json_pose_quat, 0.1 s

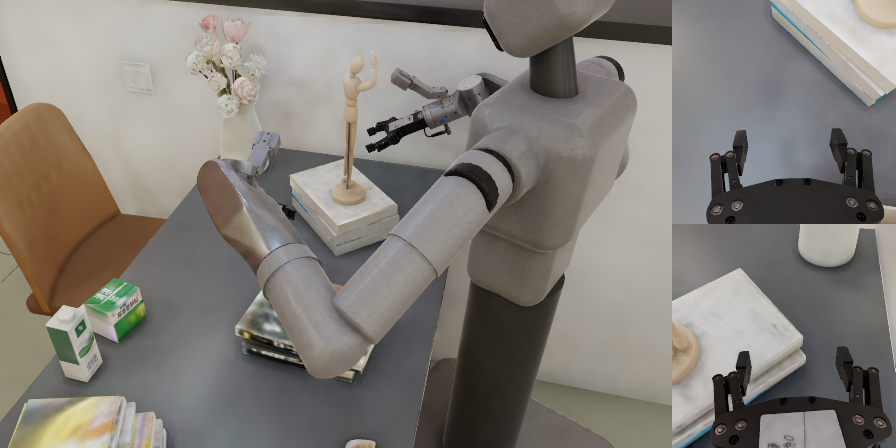R 451 -162 151, 74 50 -45, 57 -82 1, 70. L 436 208 150, 36 -63 -69, -89 -45 -5, 70. Camera -317 921 892, 50 -62 -60, -78 -63 0
{"right": {"position": [0.451, -0.162, 0.151], "rotation": [0.153, -0.811, -0.253, -0.504], "gripper": 0.070}, "left": {"position": [0.436, 0.208, 0.150], "rotation": [0.184, 0.778, -0.492, 0.345], "gripper": 0.070}}

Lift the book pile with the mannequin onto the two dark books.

{"right": {"position": [0.447, -0.162, 0.143], "rotation": [0.154, -0.814, -0.262, -0.495]}, "left": {"position": [0.440, 0.195, 0.146], "rotation": [0.192, 0.766, -0.513, 0.336]}}
